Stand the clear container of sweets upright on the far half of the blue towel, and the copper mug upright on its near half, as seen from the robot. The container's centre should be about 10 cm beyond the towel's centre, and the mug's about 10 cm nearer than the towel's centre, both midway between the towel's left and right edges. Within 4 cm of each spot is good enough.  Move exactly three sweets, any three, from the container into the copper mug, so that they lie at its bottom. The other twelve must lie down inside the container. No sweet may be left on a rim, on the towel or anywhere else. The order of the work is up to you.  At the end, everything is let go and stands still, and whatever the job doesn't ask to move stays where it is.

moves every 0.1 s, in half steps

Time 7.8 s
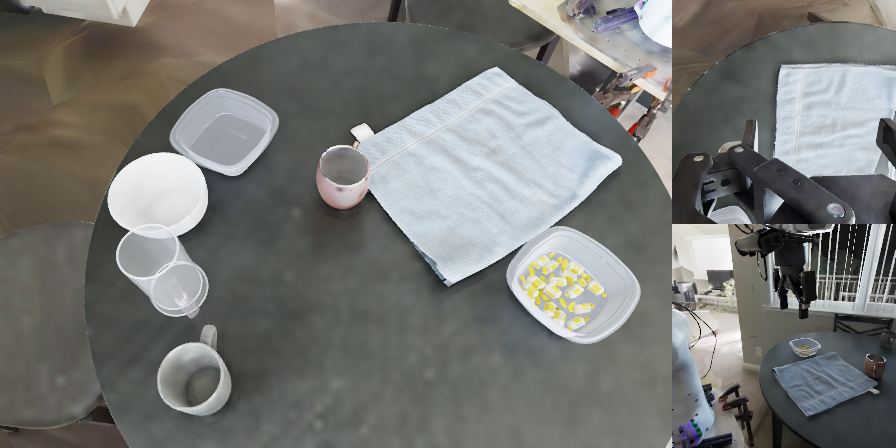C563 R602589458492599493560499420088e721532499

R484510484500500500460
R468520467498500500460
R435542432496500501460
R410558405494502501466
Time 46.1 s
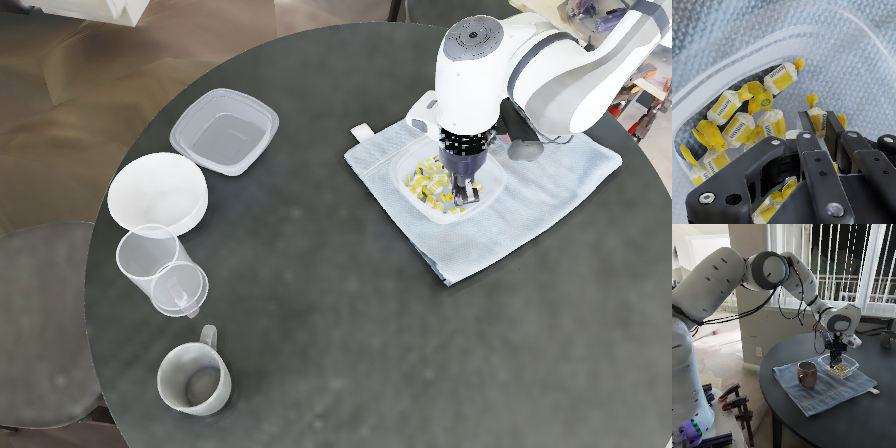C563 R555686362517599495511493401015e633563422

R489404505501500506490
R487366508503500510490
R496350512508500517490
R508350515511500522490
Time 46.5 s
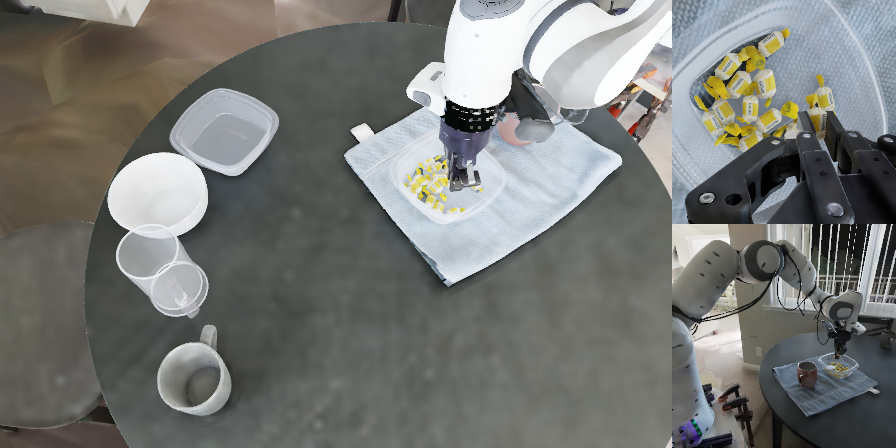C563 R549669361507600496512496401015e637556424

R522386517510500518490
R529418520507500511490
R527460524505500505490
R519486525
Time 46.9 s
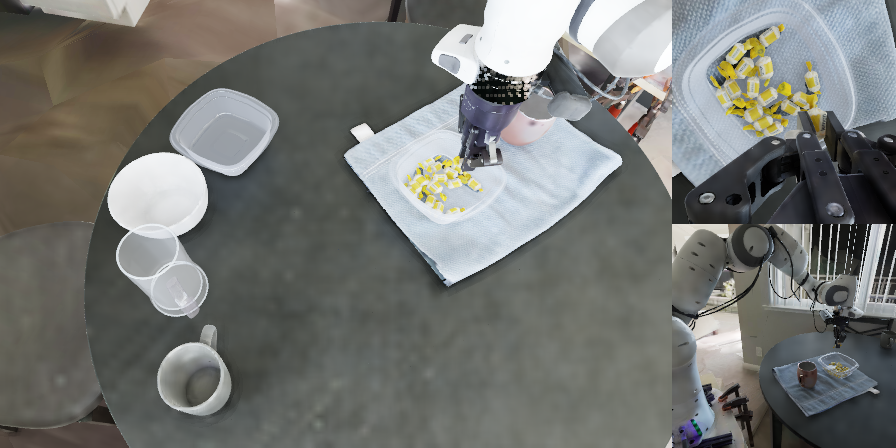C563 R551656361500600500512500401015e643548426

R513500522
R512504518
R510500514
R509498511
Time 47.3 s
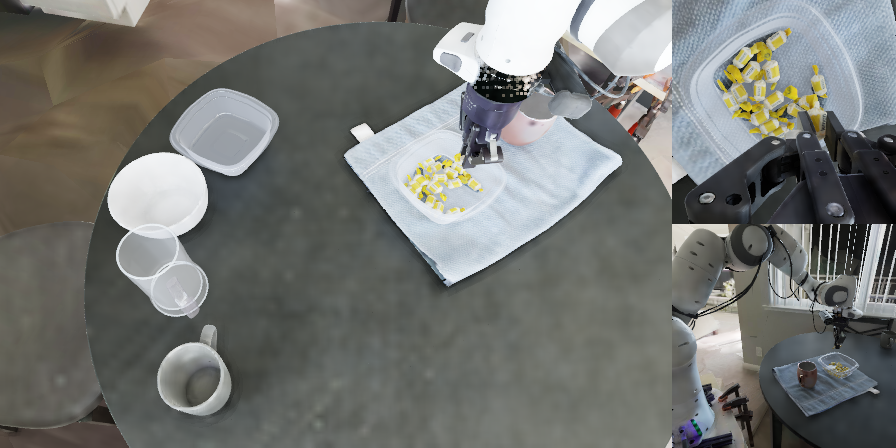C563 R551657362500600501512501401015e644547426

R507496509
R505496507
R503496505
hold
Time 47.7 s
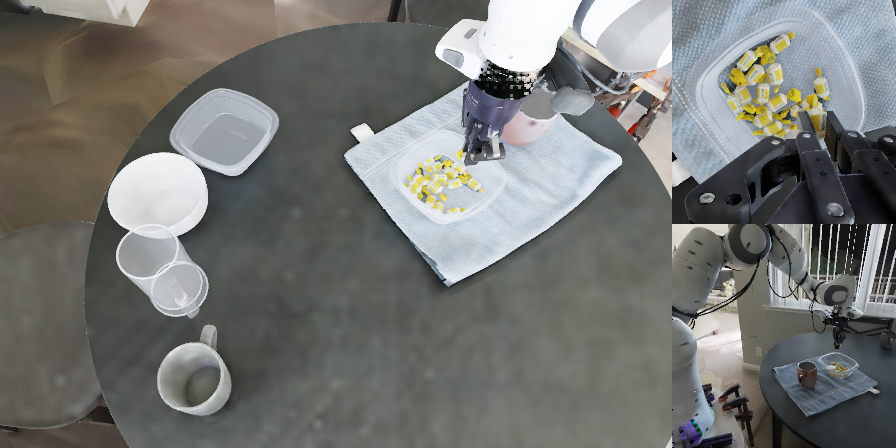C563 R552656363500600501512501401015e645546426

hold
hold
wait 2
R518500517500496500490
R537498536
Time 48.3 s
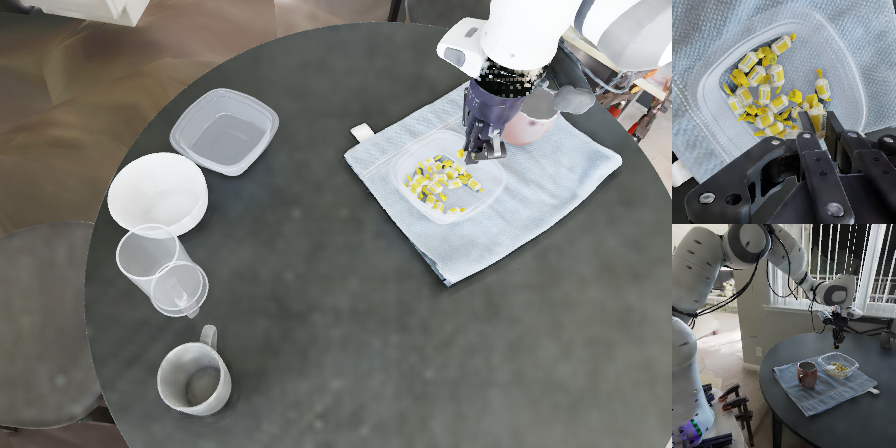C563 R553656364500600501512501401015e646545428

R575494571500488500490
R605488599498482498490
R630482623498478498490
R645476635496474497490
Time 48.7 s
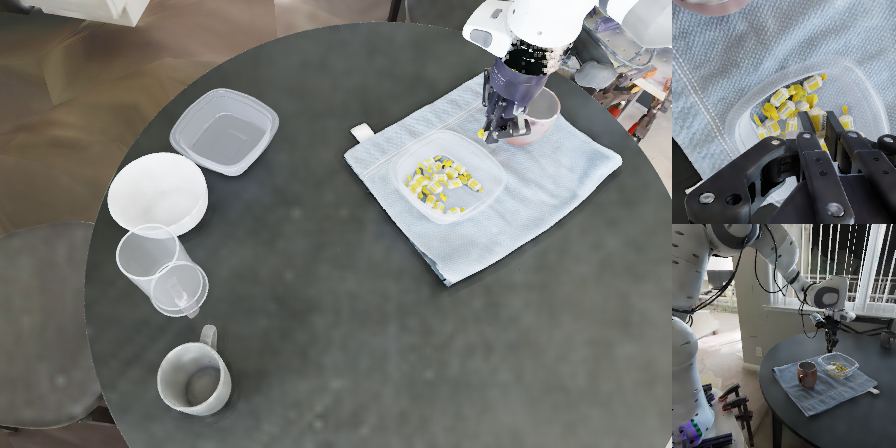C563 R565657377500600502519502402015e653536435

R645478633496476497490
R640480625496478499490
R615500601496482499490
R592518579496486501490
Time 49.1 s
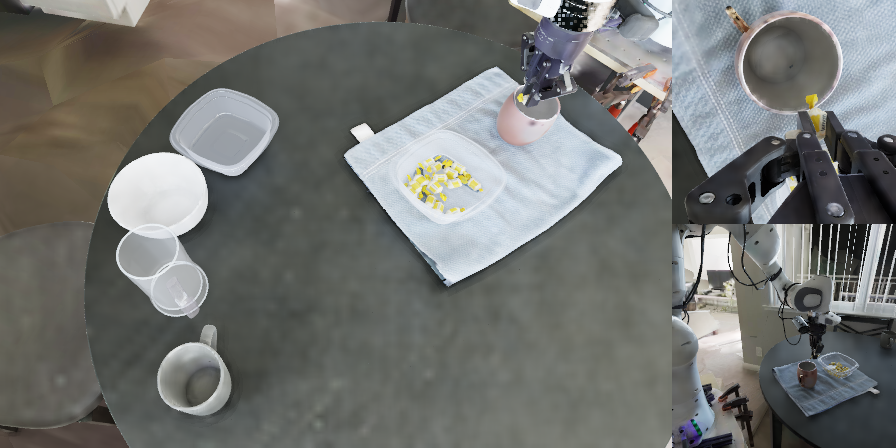C563 R582656393501600502527502404015e663525449

R556542548496492501490
R527560526496494501490
R505568509
R494574497
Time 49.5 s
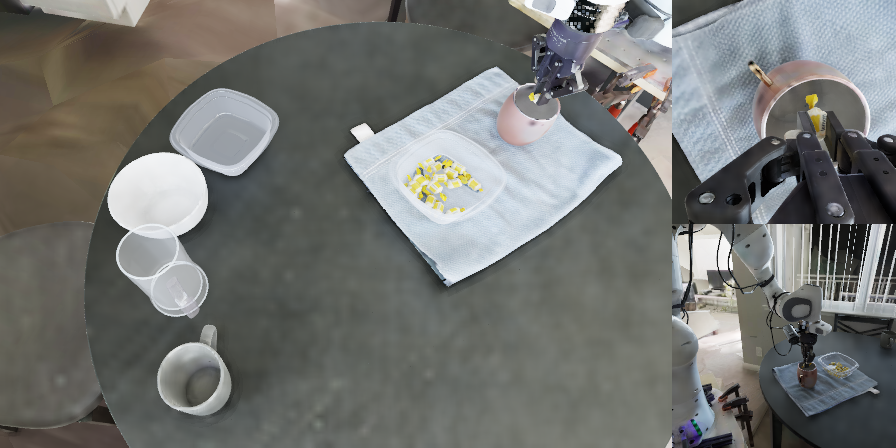C563 R590664401500600501531501405015e665524451

R487566490
R486556486
R484536486498500500514
R482520483498500500511
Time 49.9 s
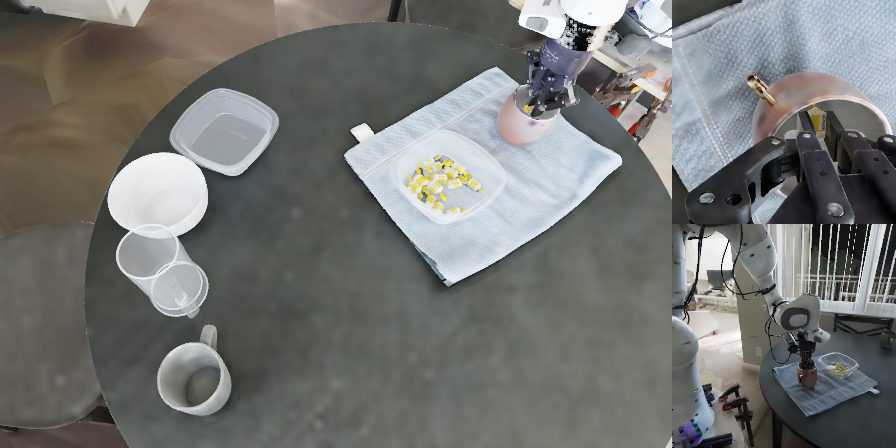C563 R591672401500600502531502405019e662526447

R482508483496500499511
R482502483
R482500483
R484500486
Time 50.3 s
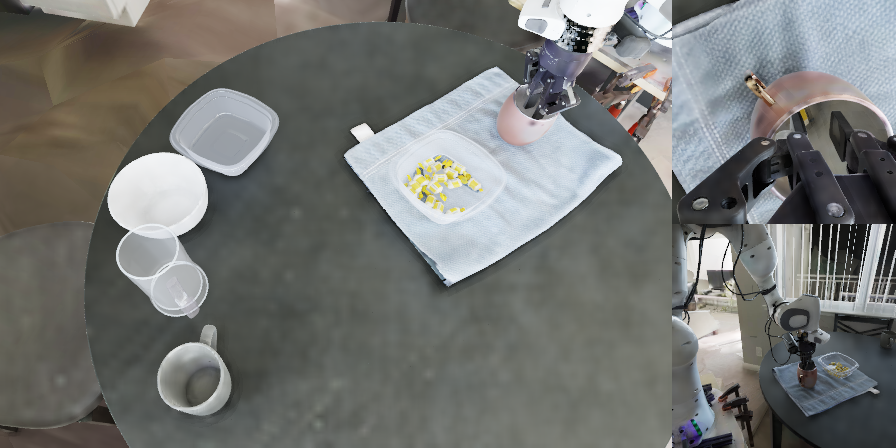C563 R591672401500600501531501405026e662527446

R484502488
R485504492
R488504496
R494504499
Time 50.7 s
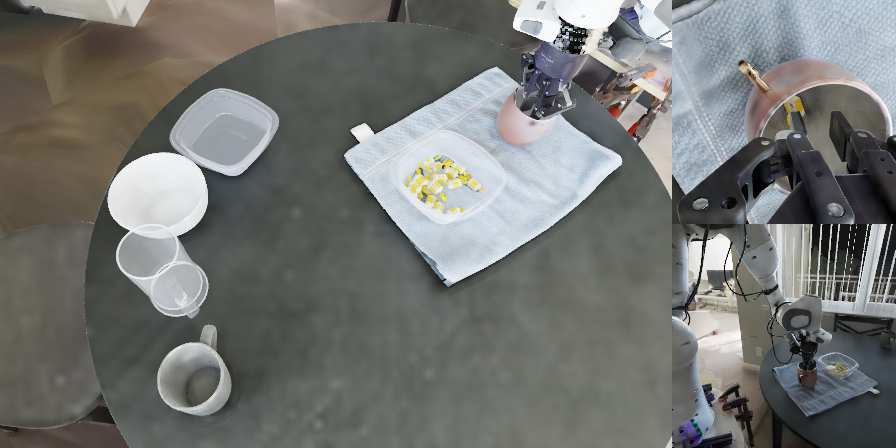C563 R589673399500600500531500405026e661527445

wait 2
R504498501
R504496501
R504496501
R504496501
R504496501
R504496501
R504496501
R504496501
R504496501
R502496500
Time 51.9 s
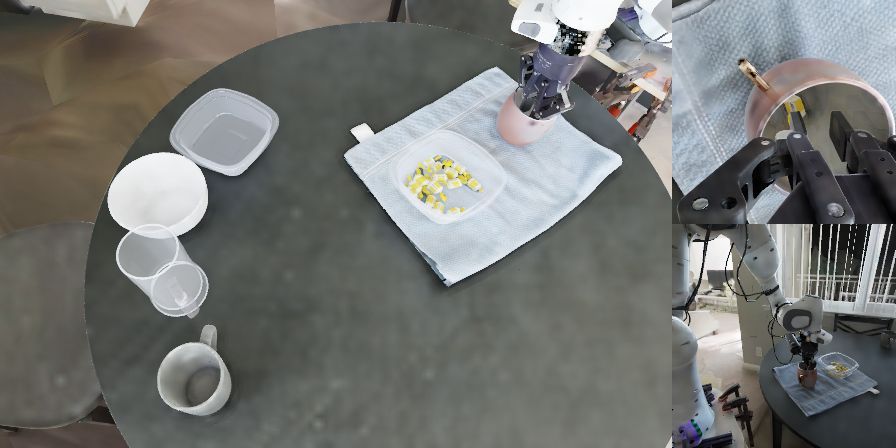C563 R588673399500600500531500405026e660528445

R502496500
hold
hold
hold
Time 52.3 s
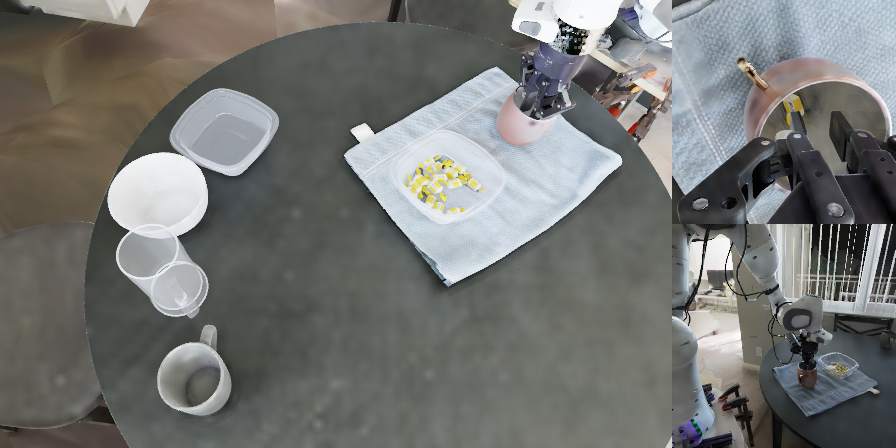C563 R589673399500600500531500405026e661527446

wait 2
R502478502
R502454502
R496422499
R490400497
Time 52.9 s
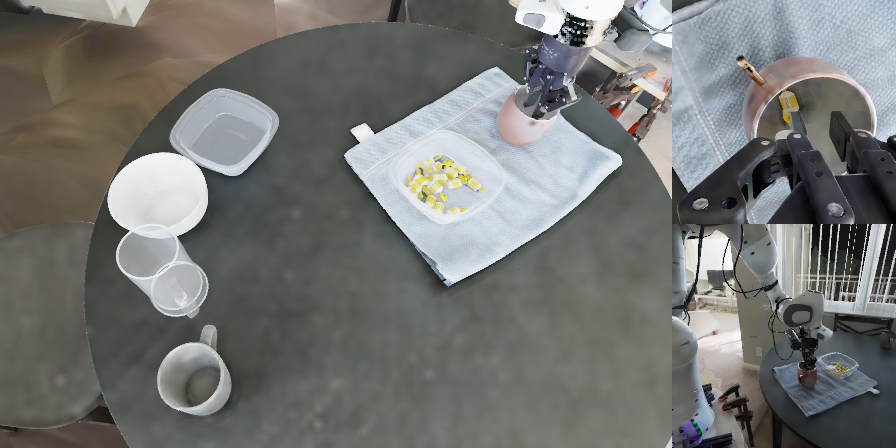C563 R589667398501600499532499405026e663526448

R467408479502498502500
R447424462
R412462435504492503500
R385494413506488503500
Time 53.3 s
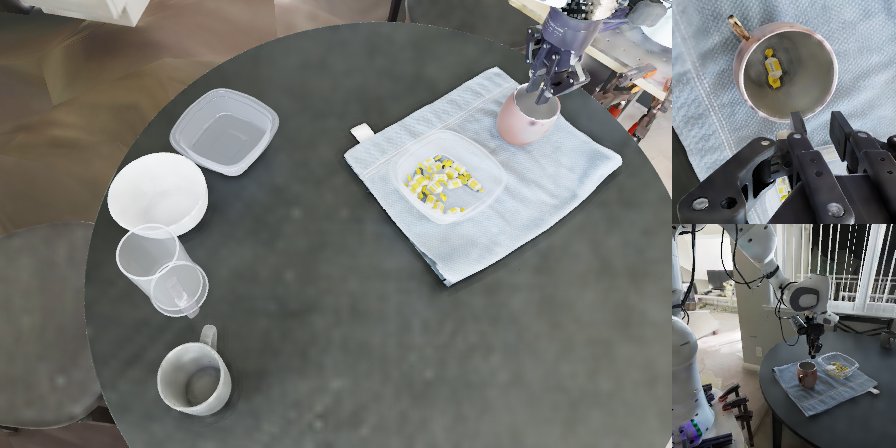C563 R583653392501600497534497406026e664525451

R363520396508484501500
R351540382506482501500
R353558383506482499500
R360570390504482499500
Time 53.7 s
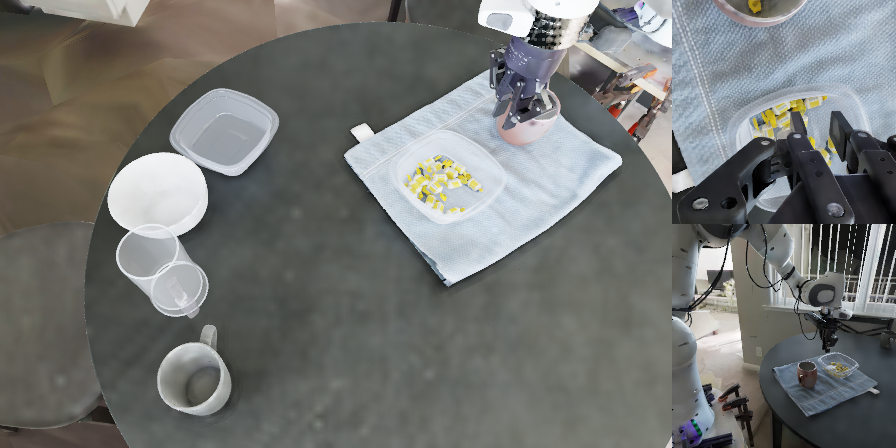C563 R565654378499600499541499409026e654533439

R387592414504484499500
R410608433502486498500
R440622455502488498500
R458628470500490498500
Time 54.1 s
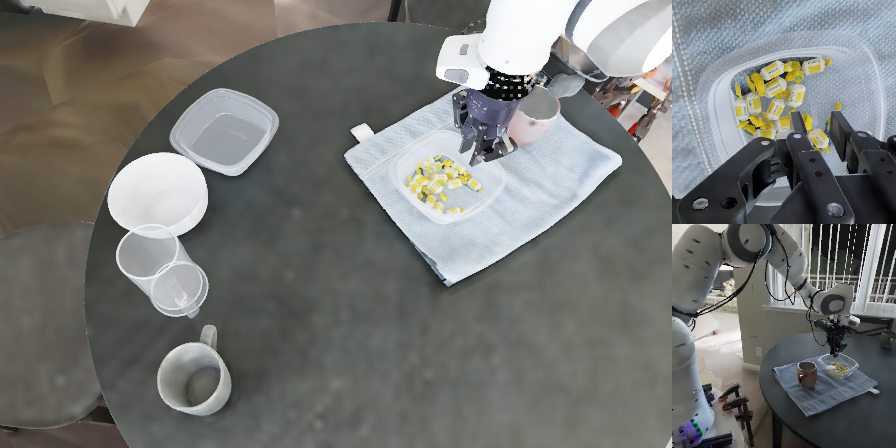C563 R555666370501600501546500411026e643546429

R469614477500494500500
R472598480
R474576482
R478560483
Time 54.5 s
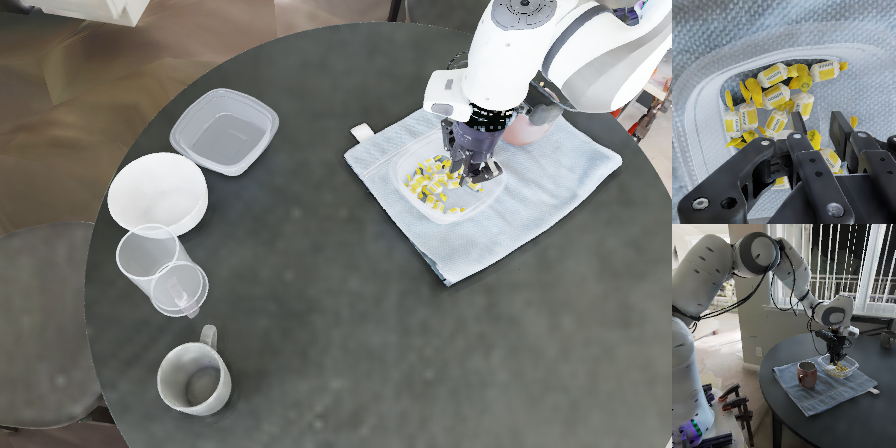C563 R554678369502600502547501412026e639553425

R480542485
R482532487
R483524490
R483522490
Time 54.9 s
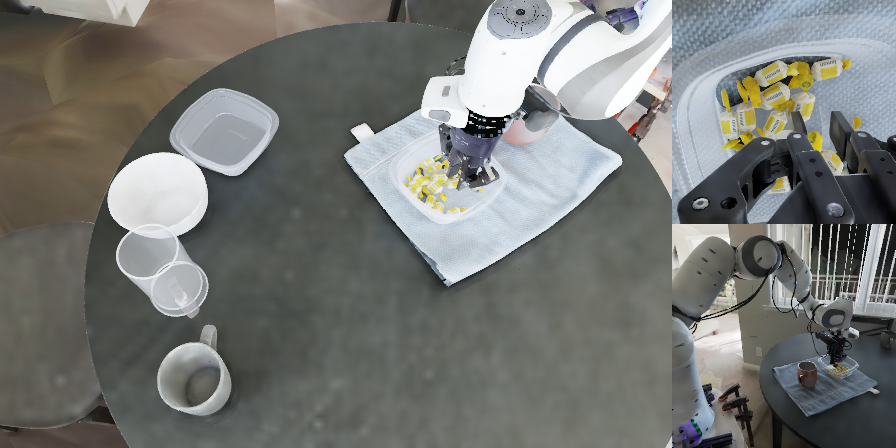C563 R553680368502600502547501412026e638555424

R485522492
R485524492
R487522494
R491518495
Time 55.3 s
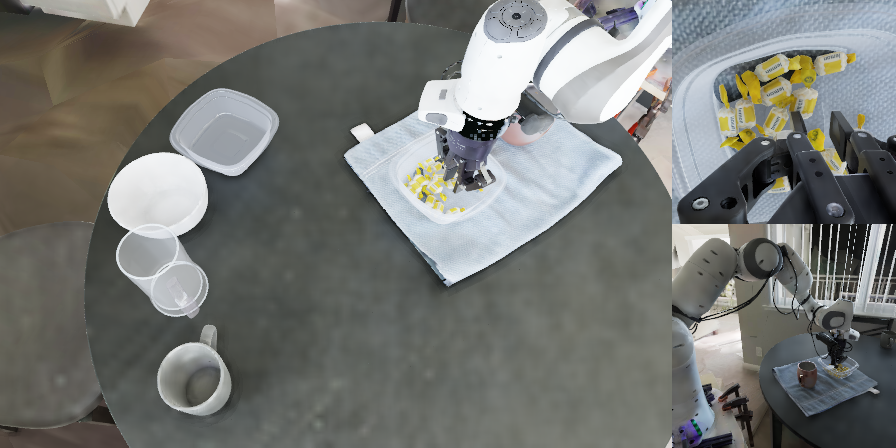C563 R552682367501600501548500412026e637556424

R495508495
hold
R500496498
R502494500
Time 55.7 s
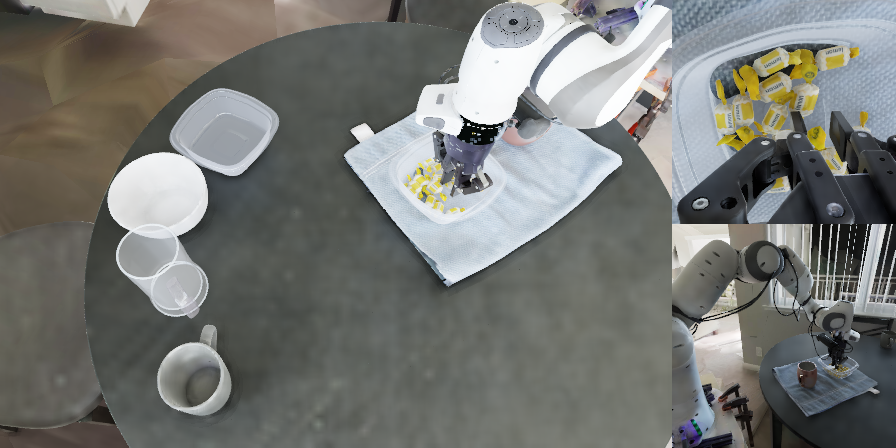C563 R551683367500600500548500412026e636557423

R504496503
R504498503
R504498503
R504498503
R504498503
R504498503
R504498503
R504498503
R504498503
R504498503
R504498503
R504498503
R504498503
R505500507
R507504509
R509508511502500498500
R509512511
